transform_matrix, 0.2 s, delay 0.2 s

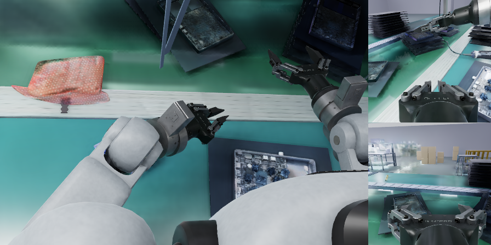R 543 -217 177, 95 17 -25, 17 -99 -1, 102. L 399 -59 101, 49 -76 -43, -85 -52 -6, 16. Camera -20 206 825, 47 -20 -86, -8 -98 18
right matrix: 0.245 0.172 0.954 0.543 0.037 -0.985 0.168 -0.217 0.969 -0.006 -0.248 0.177; gripper: 0.102
left matrix: 0.178 -0.853 0.491 0.399 -0.393 -0.519 -0.759 -0.059 0.902 -0.057 -0.427 0.101; gripper: 0.016

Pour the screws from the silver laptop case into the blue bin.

left matrix: 0.019 -0.996 0.088 0.348 -0.512 -0.085 -0.854 -0.165 0.858 -0.029 -0.512 0.080; gripper: 0.015
